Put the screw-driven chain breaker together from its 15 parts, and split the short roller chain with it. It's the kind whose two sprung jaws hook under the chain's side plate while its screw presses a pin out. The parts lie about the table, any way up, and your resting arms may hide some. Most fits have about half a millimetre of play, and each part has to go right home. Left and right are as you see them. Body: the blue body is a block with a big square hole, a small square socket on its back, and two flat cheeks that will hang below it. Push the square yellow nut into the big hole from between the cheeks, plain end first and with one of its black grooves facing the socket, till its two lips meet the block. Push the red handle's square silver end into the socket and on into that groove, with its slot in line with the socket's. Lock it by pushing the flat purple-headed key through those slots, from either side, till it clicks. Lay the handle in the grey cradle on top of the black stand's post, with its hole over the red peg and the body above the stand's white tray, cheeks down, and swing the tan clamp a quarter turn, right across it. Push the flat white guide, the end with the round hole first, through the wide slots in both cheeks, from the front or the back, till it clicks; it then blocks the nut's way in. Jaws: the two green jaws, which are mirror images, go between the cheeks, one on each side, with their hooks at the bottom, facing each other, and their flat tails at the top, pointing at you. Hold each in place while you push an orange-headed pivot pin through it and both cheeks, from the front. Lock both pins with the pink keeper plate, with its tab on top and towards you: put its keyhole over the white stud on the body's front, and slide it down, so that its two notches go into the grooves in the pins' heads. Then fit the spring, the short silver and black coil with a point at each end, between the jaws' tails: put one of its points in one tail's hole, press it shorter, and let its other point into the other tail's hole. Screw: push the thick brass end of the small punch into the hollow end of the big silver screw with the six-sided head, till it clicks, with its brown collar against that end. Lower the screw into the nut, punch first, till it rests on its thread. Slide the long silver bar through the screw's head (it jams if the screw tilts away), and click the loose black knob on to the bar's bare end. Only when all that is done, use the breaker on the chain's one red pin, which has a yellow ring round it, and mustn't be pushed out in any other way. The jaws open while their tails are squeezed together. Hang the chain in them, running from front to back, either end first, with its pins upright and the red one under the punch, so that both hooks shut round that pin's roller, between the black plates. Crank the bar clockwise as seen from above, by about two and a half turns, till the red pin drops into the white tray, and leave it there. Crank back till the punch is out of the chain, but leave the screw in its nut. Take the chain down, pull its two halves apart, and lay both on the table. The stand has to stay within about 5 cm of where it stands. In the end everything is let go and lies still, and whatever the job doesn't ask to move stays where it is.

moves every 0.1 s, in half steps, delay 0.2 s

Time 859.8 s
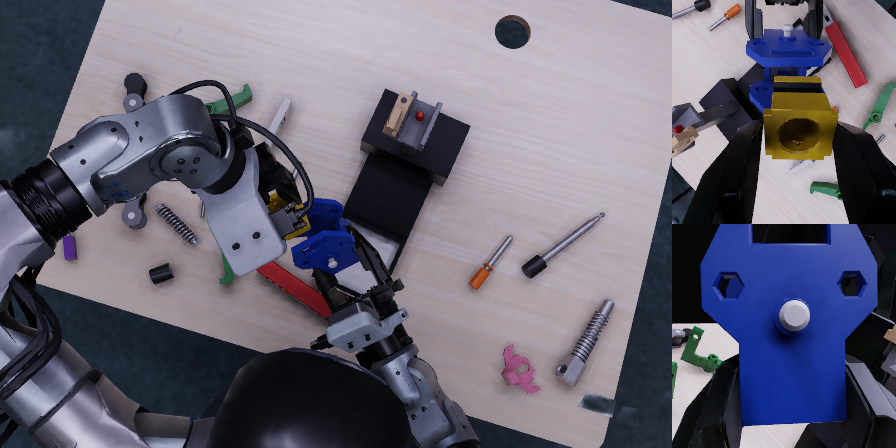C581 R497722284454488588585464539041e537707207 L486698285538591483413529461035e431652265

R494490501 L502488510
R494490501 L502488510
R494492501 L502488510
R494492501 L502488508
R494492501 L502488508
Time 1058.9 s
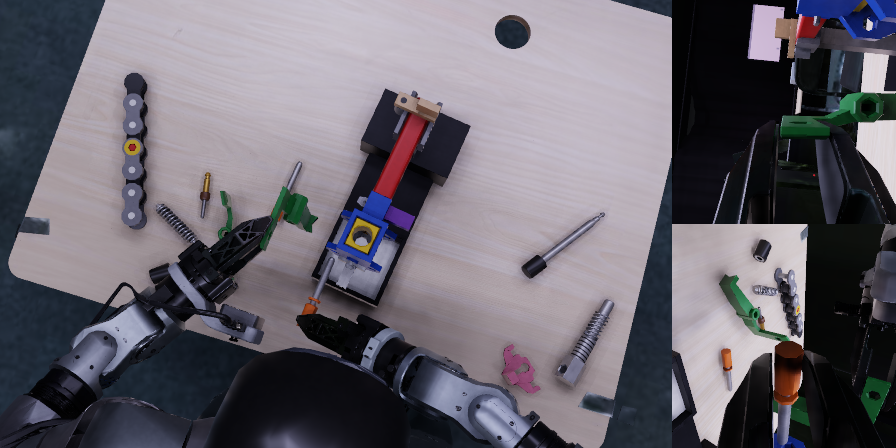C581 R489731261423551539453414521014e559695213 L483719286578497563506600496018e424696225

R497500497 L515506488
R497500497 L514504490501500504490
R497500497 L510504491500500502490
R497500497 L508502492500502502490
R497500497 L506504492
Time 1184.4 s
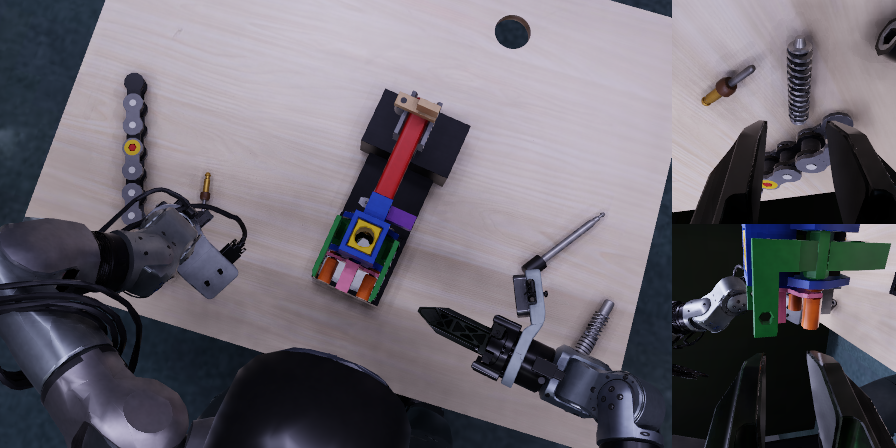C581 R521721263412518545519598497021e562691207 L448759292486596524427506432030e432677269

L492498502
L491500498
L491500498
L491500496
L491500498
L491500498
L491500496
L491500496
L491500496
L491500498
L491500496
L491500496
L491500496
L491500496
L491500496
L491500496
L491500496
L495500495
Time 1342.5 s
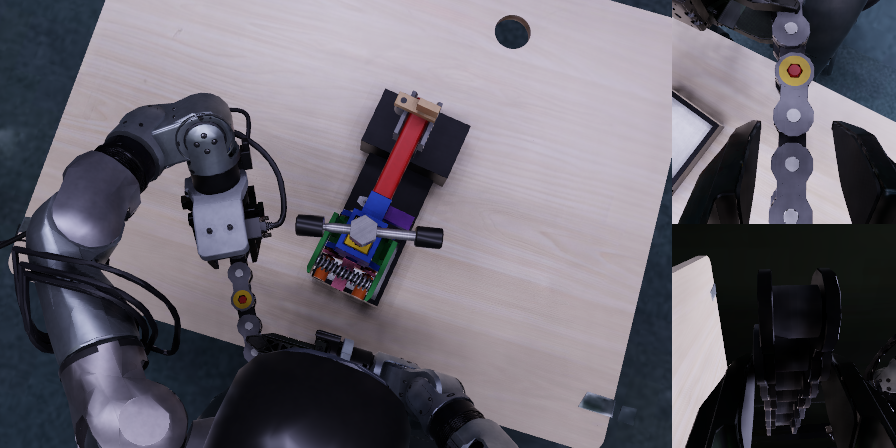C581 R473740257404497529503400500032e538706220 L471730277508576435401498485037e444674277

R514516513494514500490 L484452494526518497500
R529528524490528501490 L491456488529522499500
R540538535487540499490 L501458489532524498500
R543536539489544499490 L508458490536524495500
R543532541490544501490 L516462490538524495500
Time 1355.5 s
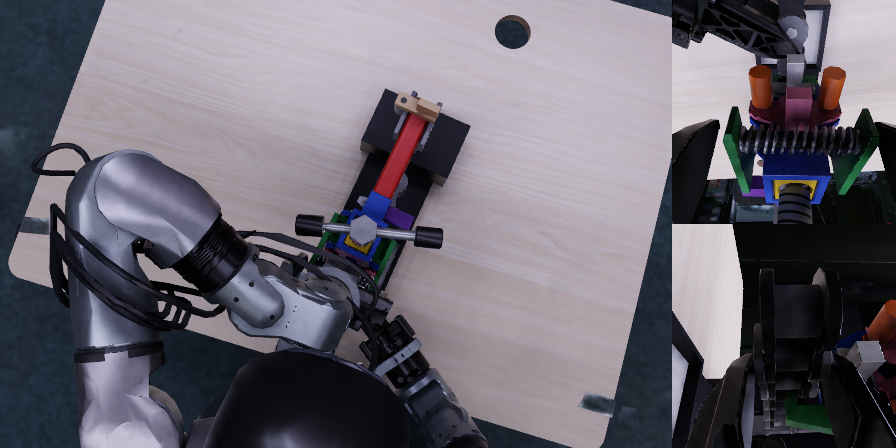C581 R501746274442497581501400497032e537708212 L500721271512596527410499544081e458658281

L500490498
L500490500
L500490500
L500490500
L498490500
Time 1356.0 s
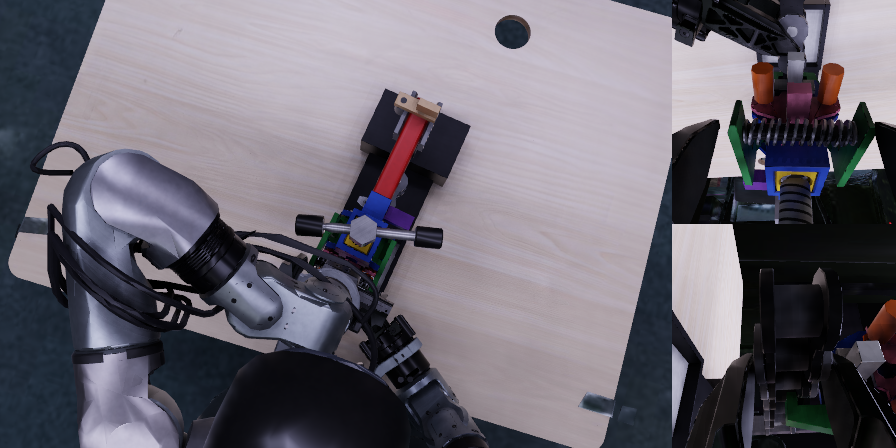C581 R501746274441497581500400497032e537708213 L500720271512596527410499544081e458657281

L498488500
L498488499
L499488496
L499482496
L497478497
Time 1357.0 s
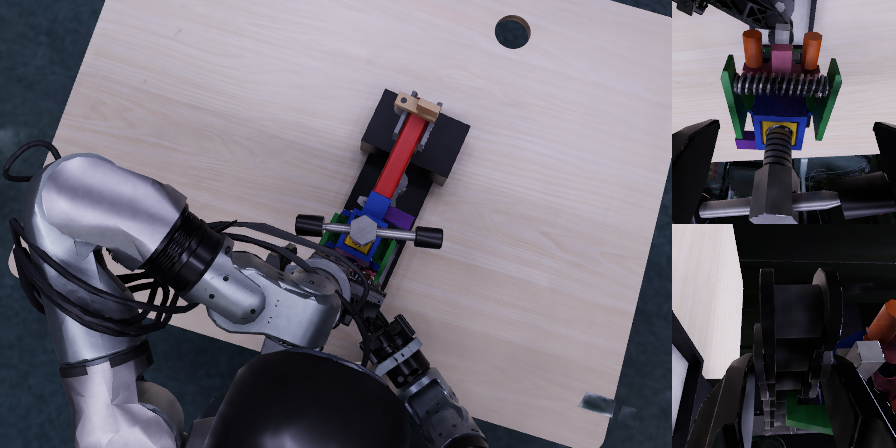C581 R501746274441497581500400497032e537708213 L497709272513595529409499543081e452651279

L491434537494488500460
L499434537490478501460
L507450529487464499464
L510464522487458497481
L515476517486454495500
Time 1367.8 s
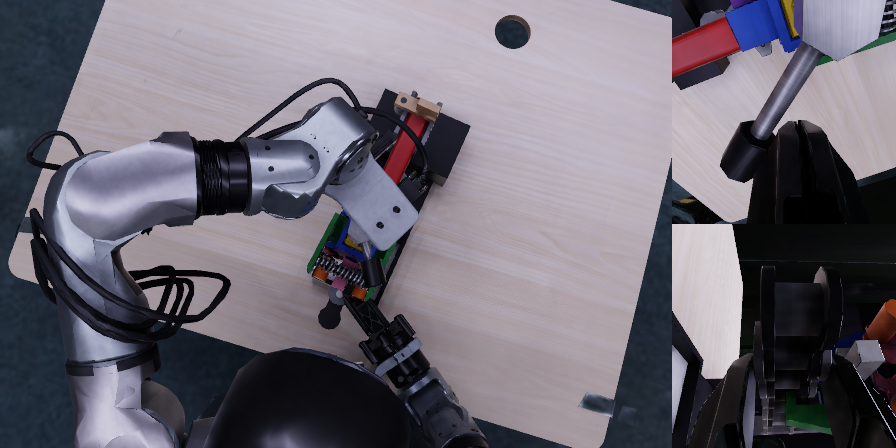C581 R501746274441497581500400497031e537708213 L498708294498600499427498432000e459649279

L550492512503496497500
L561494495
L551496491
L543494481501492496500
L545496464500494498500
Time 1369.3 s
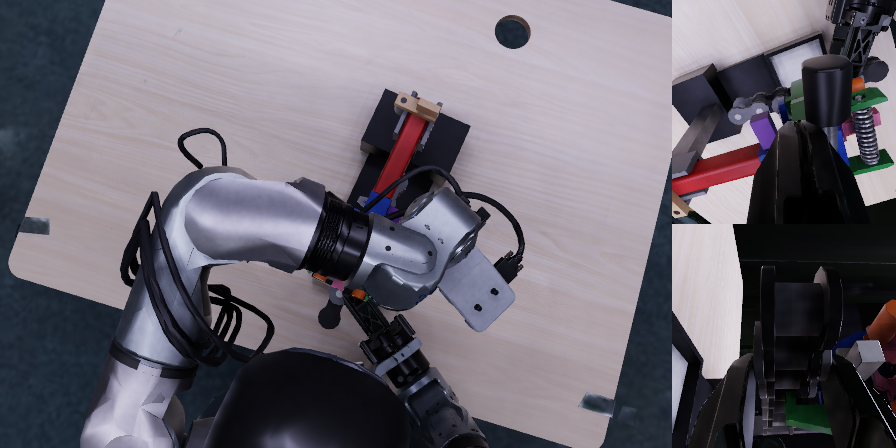C581 R501746274441497581500400497031e537708213 L519709275499600500427500432000e478650276

L451500469
L438500476
L446502481
L443502494
L435500510
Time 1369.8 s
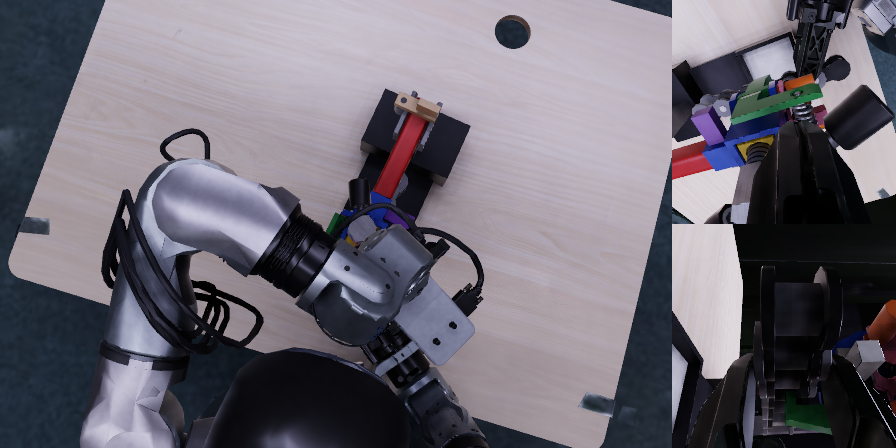C581 R501746274441497581500400497031e537708213 L509709268499600500428500431000e472651278

L445502510
L451504517
L449506534
L457502536
L472504542500506502500
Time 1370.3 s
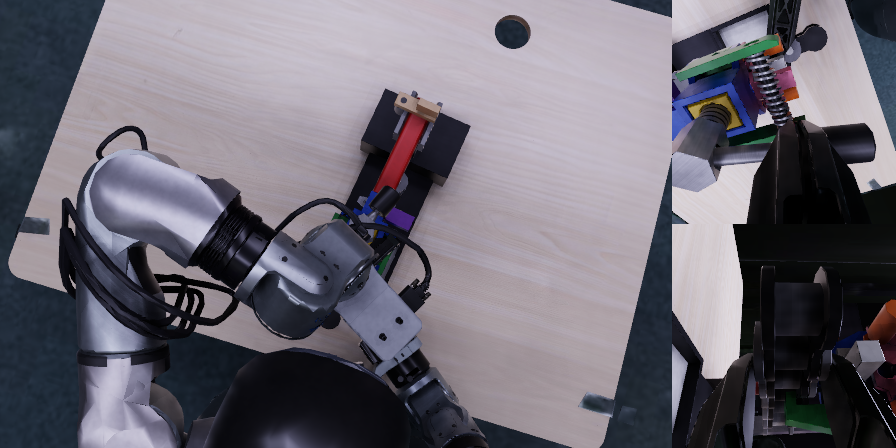C581 R501746274441497581500400497031e537708213 L497709271500600500429500430000e461651280

L477504555499506502500
L481502554
L496502557
L508500566
L508498558
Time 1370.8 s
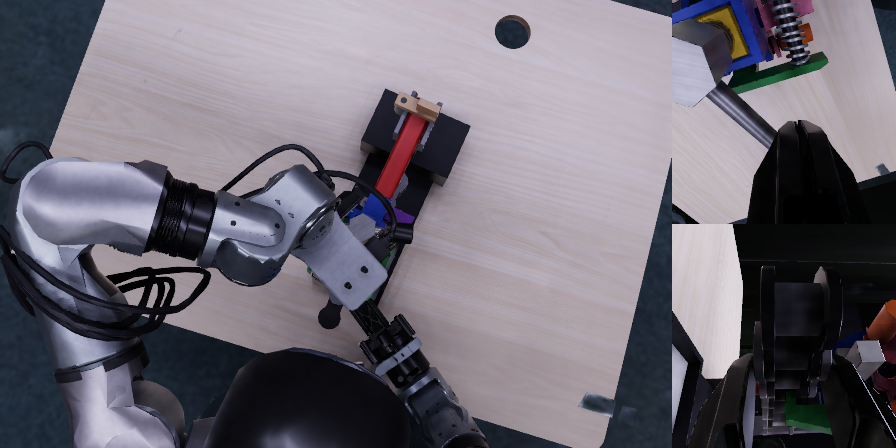C581 R501746274441497581500400497031e537708213 L491710281499600499428499431000e451649278

L523500552
L538500552
L534500545
L540498537
L557498529
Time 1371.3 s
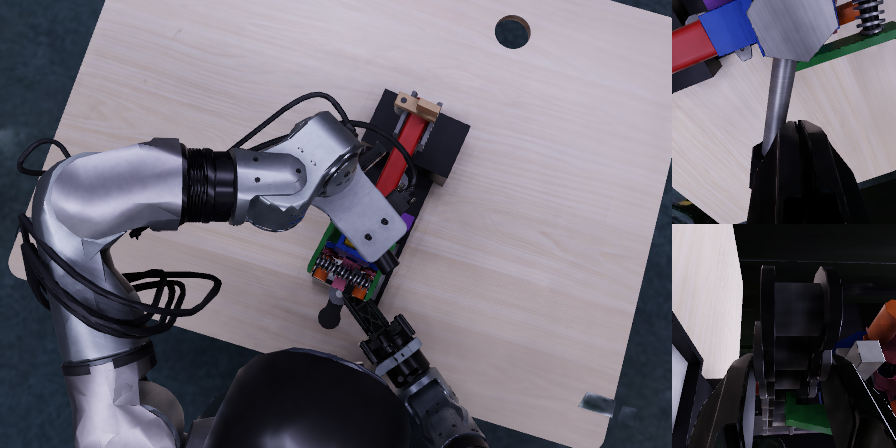C581 R501746274441497581500400497031e537708213 L496710292499600499427498432000e455651279

L551498522
L550494512
L561494497
L550496495
L543494483501494498500
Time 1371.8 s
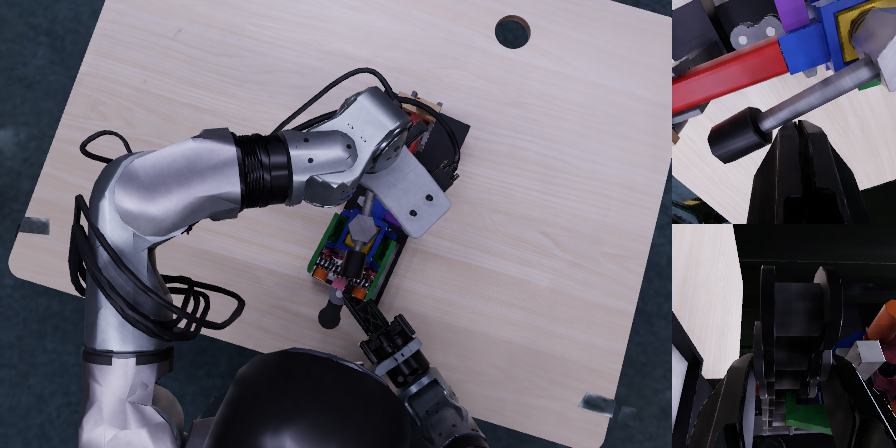C581 R501746274441497581500400497031e537708213 L507710296498600499426498433000e466653280

L547496467501494498500
L541496467
L529494462
L524494447
L520496449
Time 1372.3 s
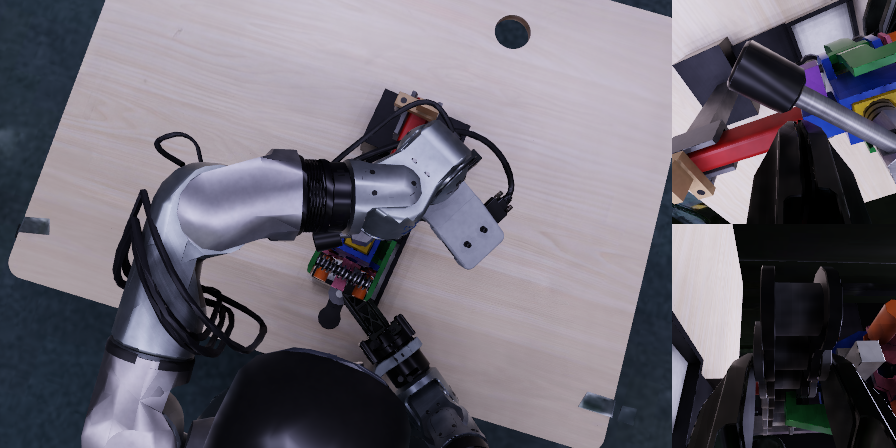C581 R501746274441497581500400497031e537708213 L518711290498600500426499432000e476654278

L503498446
L491498438
L491498447
L476496453
L462498448
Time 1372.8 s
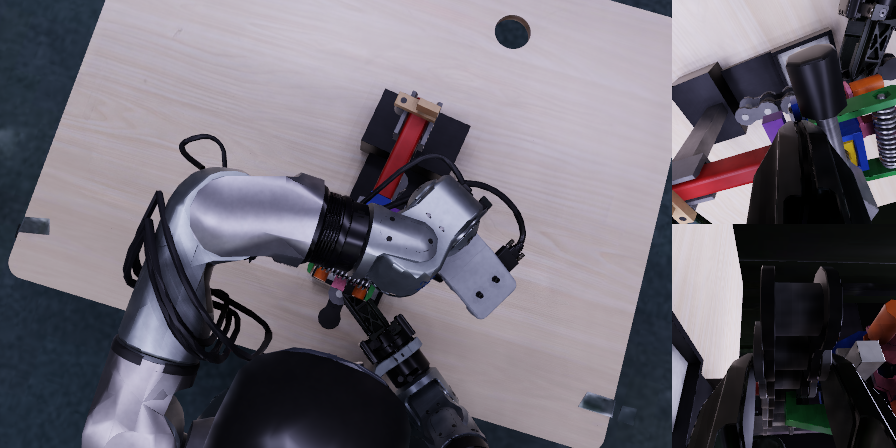C581 R501746274441497581500400497031e537708213 L520711277499600500427499432000e479653277

L464500455
L452502467
L438500474
L447500478
L442500492
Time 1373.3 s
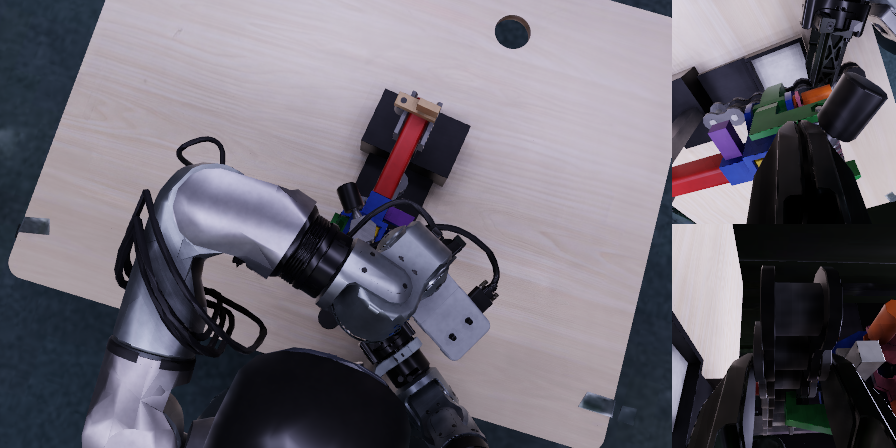C581 R501746274441497581500400497031e537708213 L512712269500600501427500431000e475654278

L436500506
L444502506
L451502517
L449502534
L455502534
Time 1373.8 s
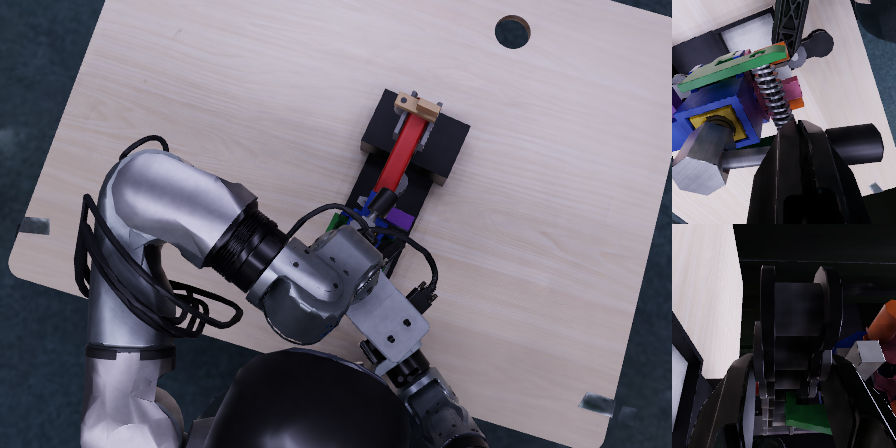C581 R501746274441497581500400497031e537708213 L500712269500600501428500430000e464655280

L470506536499506502500
L477504549
L480502551
L494502543
L504502540
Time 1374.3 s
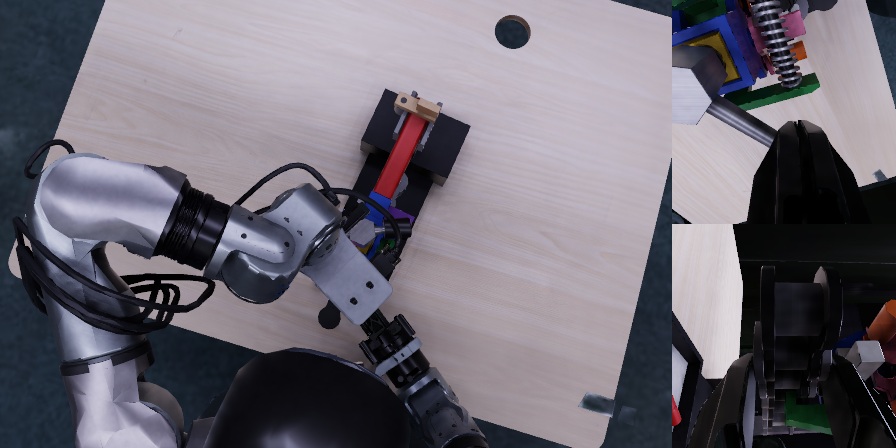C581 R501746274441497581500400497031e537708213 L492712278499600500428500430000e453652279

L507500544
L505500536
L505498528
L505500521
L507500519
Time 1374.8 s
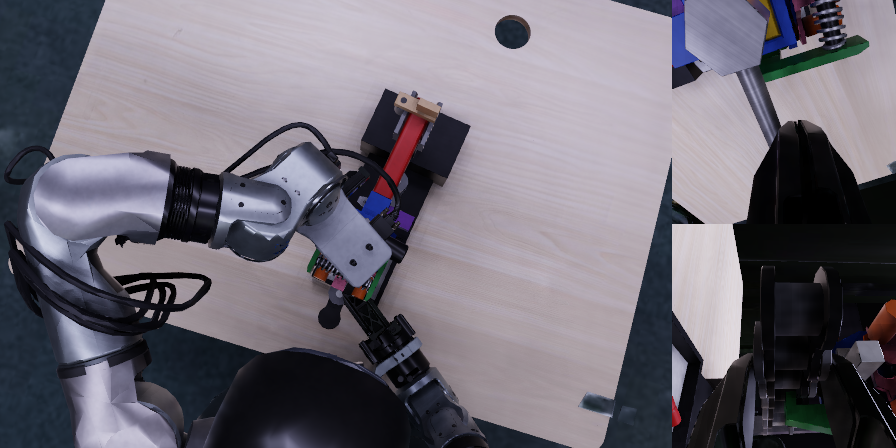C581 R501746274441497581500400497031e537708213 L492712286499600500428499431000e451652279

L508500516
L508500516
L508500515
L505500511
L501500506
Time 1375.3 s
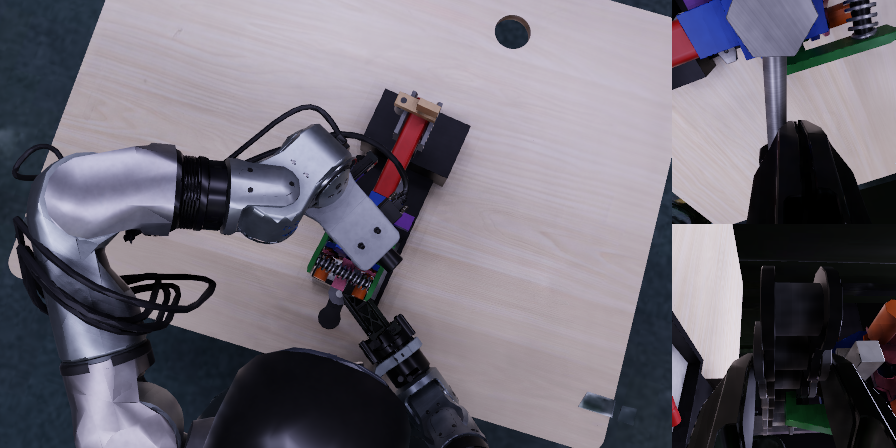C581 R501746274441497581500400497031e537708213 L494712290499600500428499431000e453652279

hold
hold
hold
L494480493
L492462485
L515452502
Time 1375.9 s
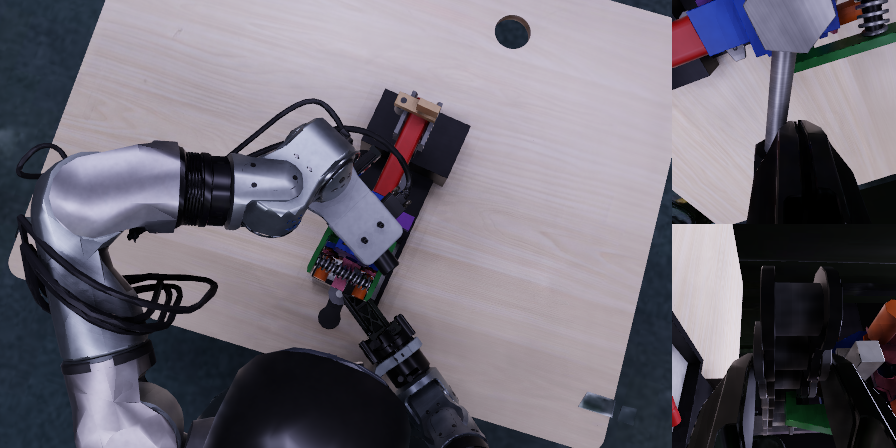C581 R501746274441497581500400497031e537708213 L494712291499600500428499431000e454652280

L537460517
L537472524
L531492523
L529506524
L531512523
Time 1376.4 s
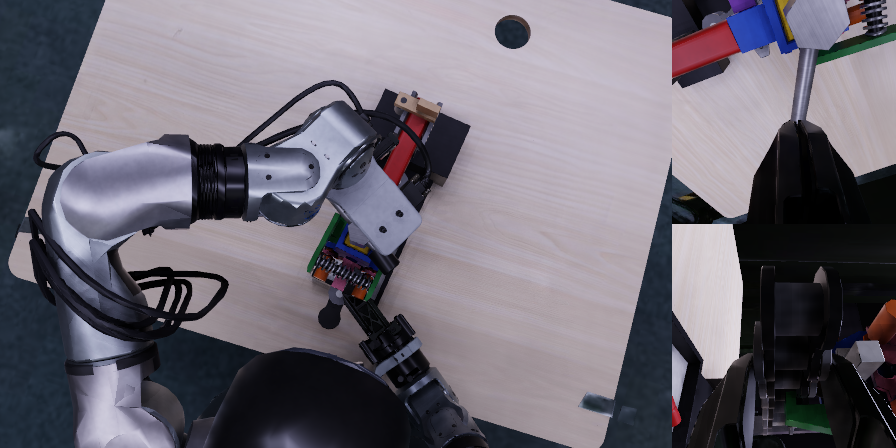C581 R501746274441497581500400497031e537708213 L498705293498600500427498431000e457649279

L519506518
L509510510
L501516504
L500518502
L501516504
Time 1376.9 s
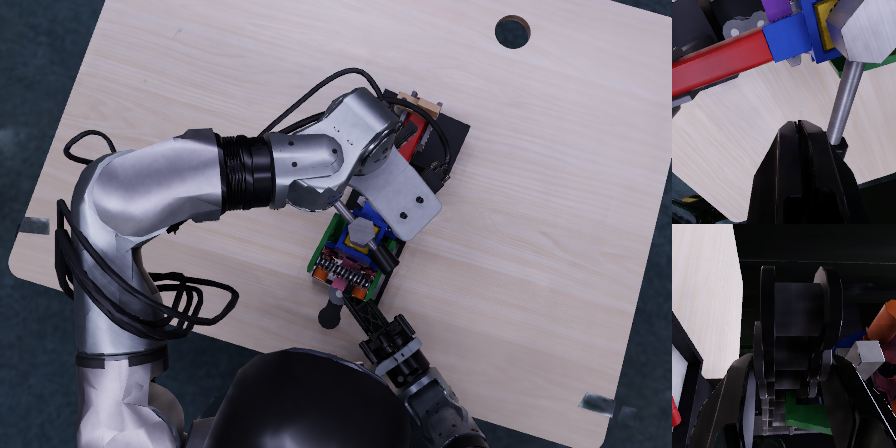C581 R501746274441497581500400497031e537708213 L503708295498600499428498431000e462651280

L500514502
L500514502
L500514502
L500508502
hold
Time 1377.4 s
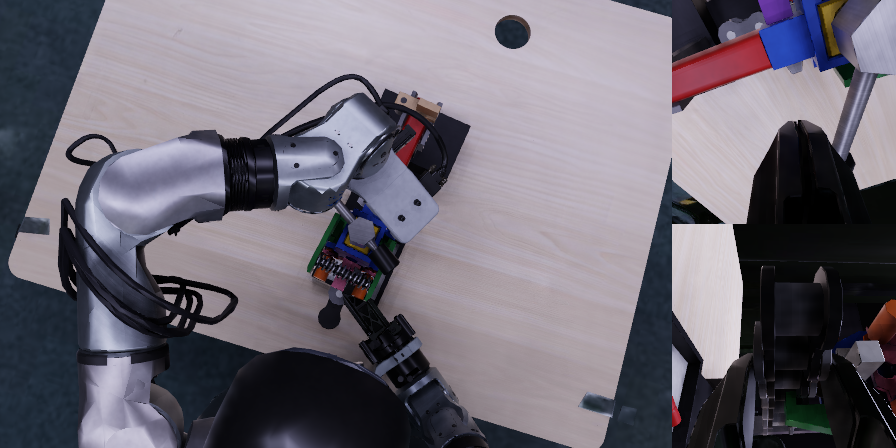C581 R501746274441497581500400497031e537708213 L503712295498600499428498431000e462653280

hold
hold
L475498490
L447498478
L437498454
L445500436
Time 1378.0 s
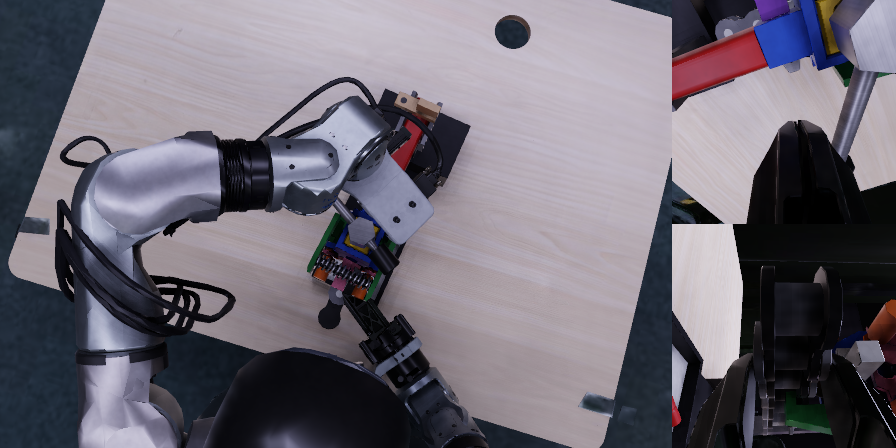C581 R501746274441497581500400497031e537708213 L500712295499600500428499431000e460653280

L468502446
L483502440
L495500431
L495498441
L510498442
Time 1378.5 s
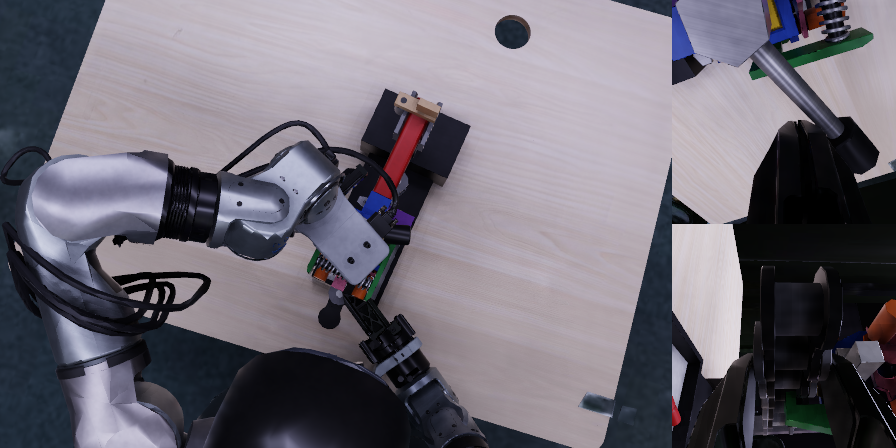C581 R501746274441497581500400497031e537708213 L491712285499600501428500431000e452651279

L525498436
L521498445e542520510
L528496458e550522508
L546496462
L541496467
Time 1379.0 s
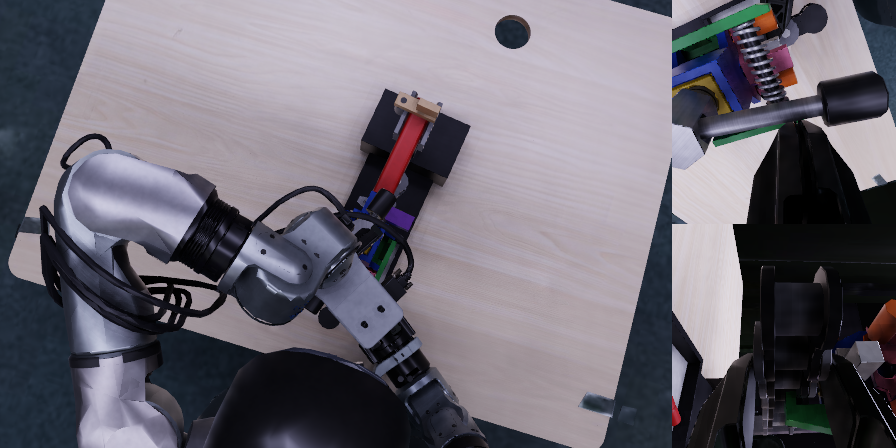C581 R501746274441497581500400497031e537708213 L495712272499600500427499432000e459653280

L544496487498494500500
L559496495
L550498495
L552496518
L559494530e535474483
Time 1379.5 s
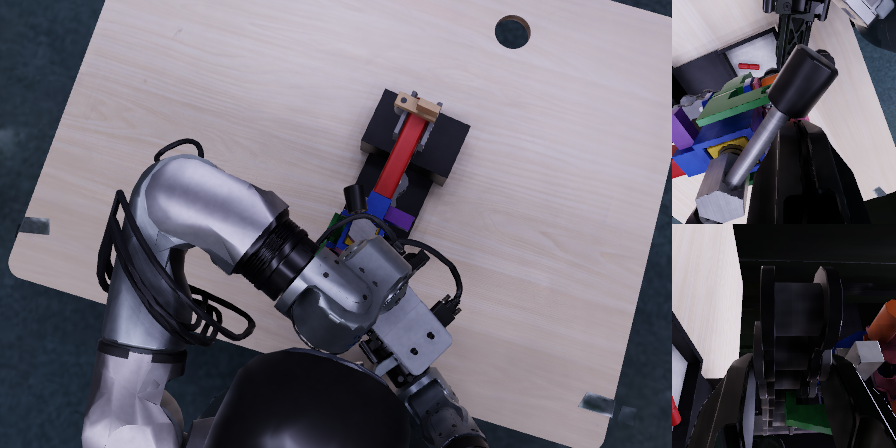C581 R501746274441497581500400497031e537708213 L507712266499600499426499432000e472655279

L550496527e529476484
L539498540
L536500551
L532498546
L519496557
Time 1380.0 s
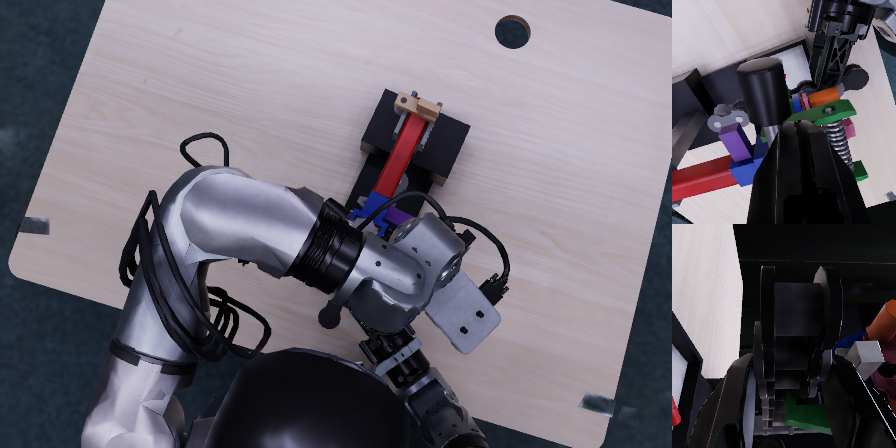C581 R501746274441497581500400497031e537708213 L517711272498600499427498431000e478652277

L507494570
L505494559
L489494563
L473496565
L477496555
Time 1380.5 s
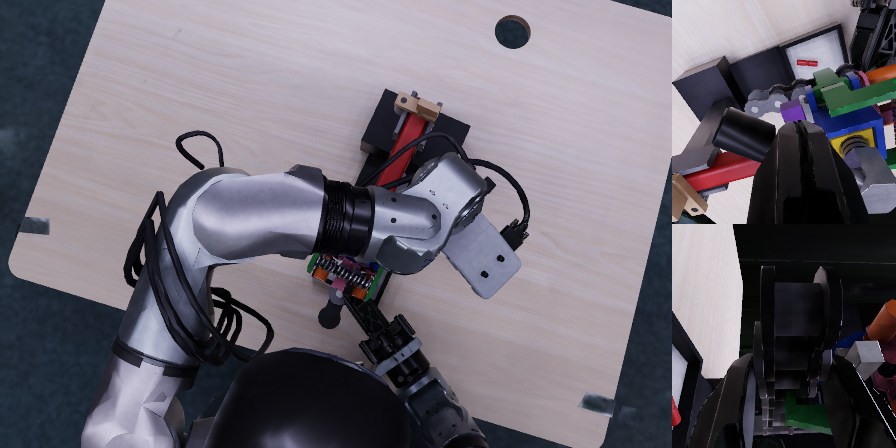C581 R501746274441497581500400497031e537708213 L521710283499600499427499432000e479652276

L464498544
L449498542
L453498535
L450500513
L436500506
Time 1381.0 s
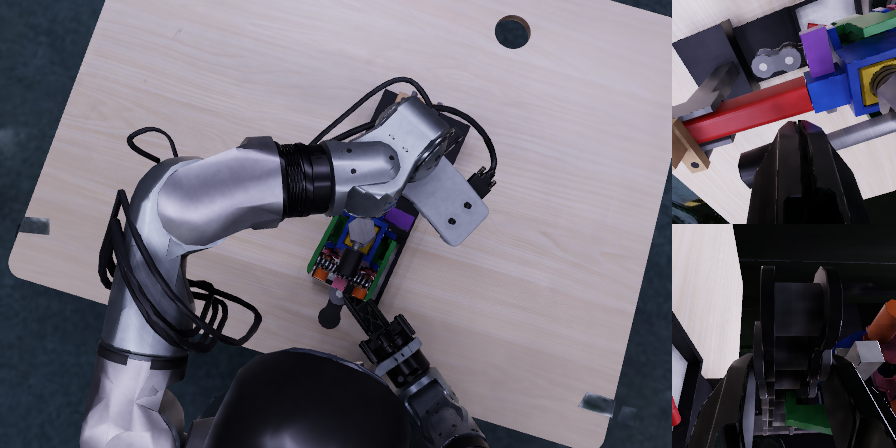C581 R501746274441497581500400497031e537708213 L513710295499600500428499430000e472652279

L446500505
L449502486
L444500473
L452498475
L463500458
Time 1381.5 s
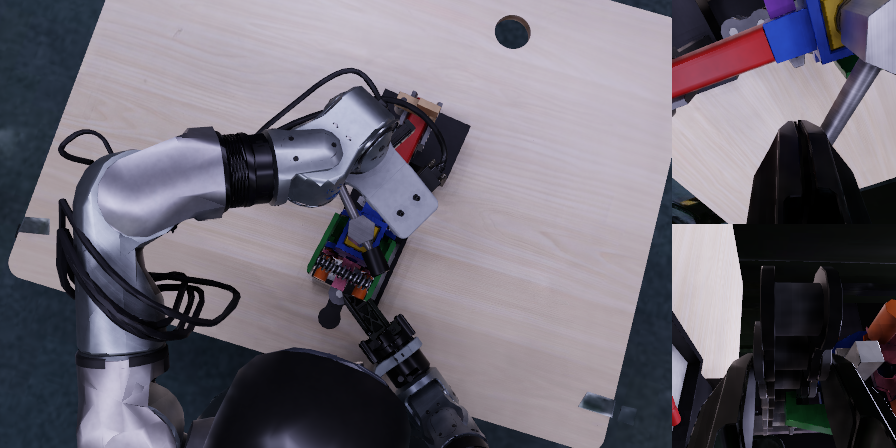C581 R501746274441497581500400497031e537708213 L501710296499600499428499431000e461651280

L463502443
L467500451
L481502441
L491500430e494506501
L492498442e496508501
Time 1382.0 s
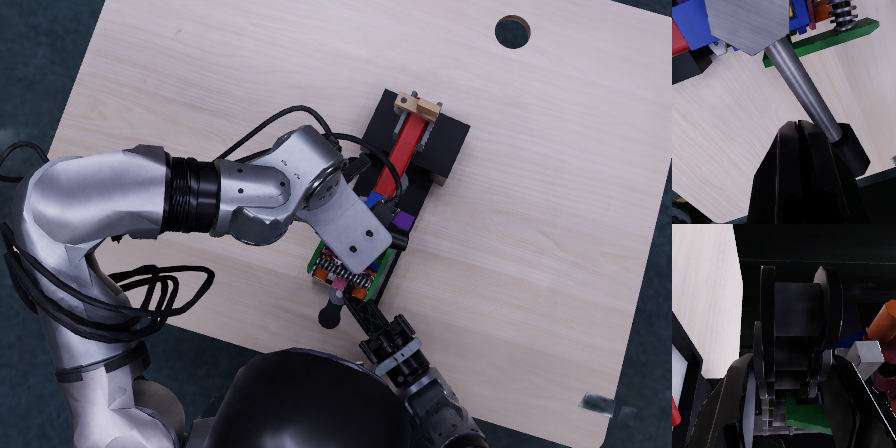C581 R501746274441497581500400497031e537708213 L492710288499600500427499431000e452648278

L508498442
L523496436
L517500446
L528498454
L545498458
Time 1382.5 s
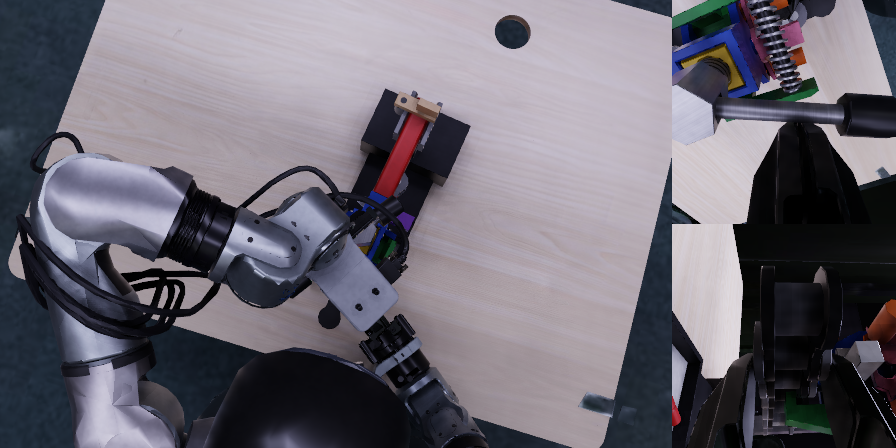C581 R501746274441497581500400497031e537708213 L494710274499600500426499433000e455650279

L538498462
L545494482500494500500
L560494491
L552498493
L550496512
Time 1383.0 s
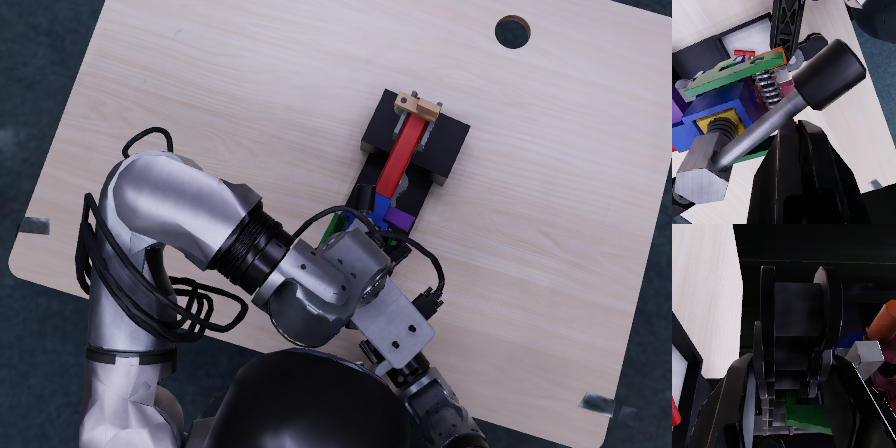C581 R501746274441497581500400497031e537708213 L503709267499600500426499432000e467652279

L559494528e535478483
L551496522e531480484
L543498539
L540498552
L535496547
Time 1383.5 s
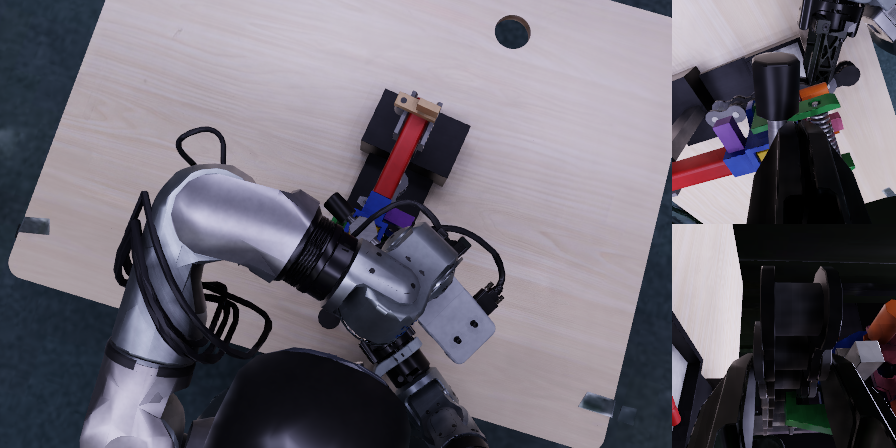C581 R501746274441497581500400497031e537708213 L515709269499600500427499432000e477649276

L521494559
L511494569
L509494560
L491496562
L475498566
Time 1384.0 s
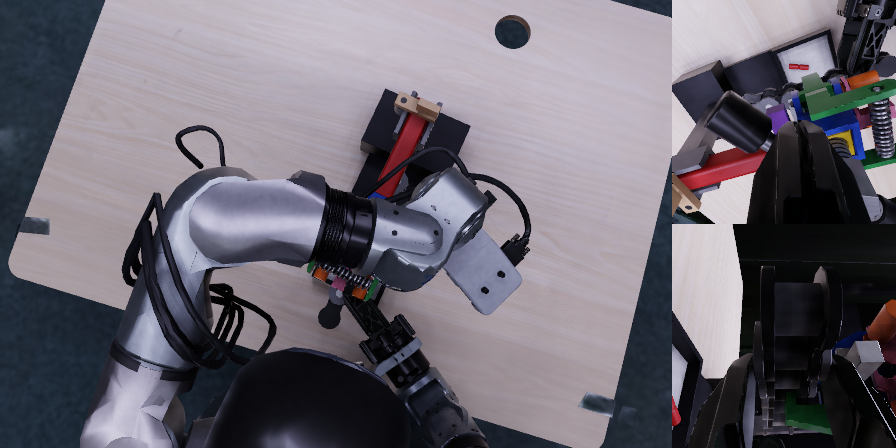C581 R501746274441497581500400497031e537708213 L521708280499600499427499432000e479650275

L479498555
L466498546
L450496546
L454498538
L451500517
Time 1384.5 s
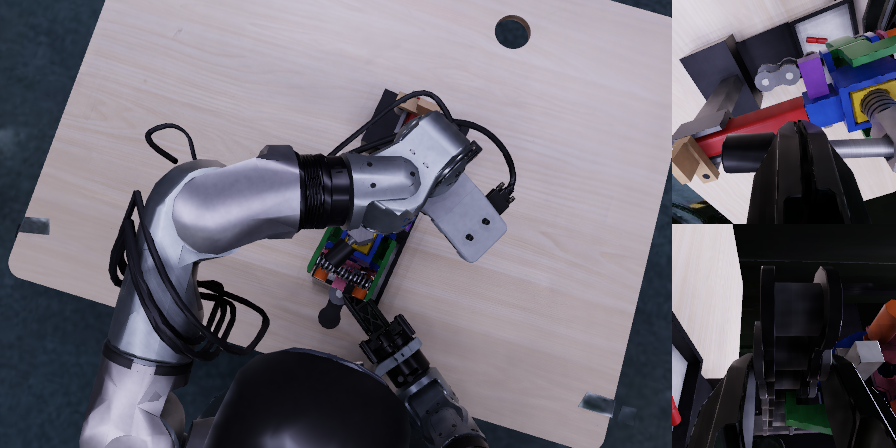C581 R501746274441497581500400497031e537708213 L516707292500600500428500431000e475650277

L442500506
L444500508
L461500491
L466498486
L465498484
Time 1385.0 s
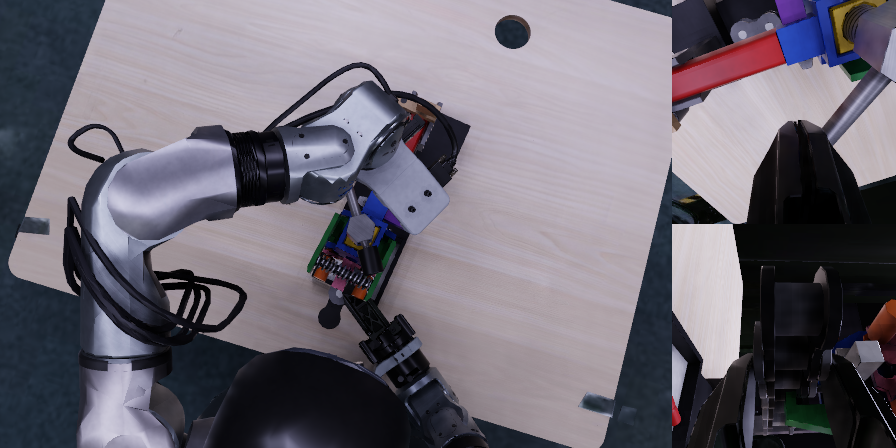C581 R501746274441497581500400497031e537708213 L504707296499600499428498431000e464649279

L471500483
L476500486
L482498486
L488498485
L488498485
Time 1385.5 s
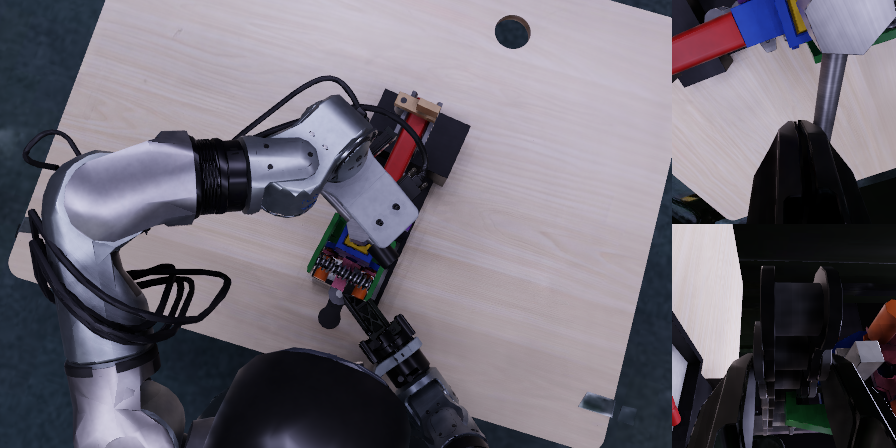C581 R501746274441497581500400497031e537708213 L497707294499600500427499432000e457648279

L488500485
L488500485
L491500490
L497498495
L499498496
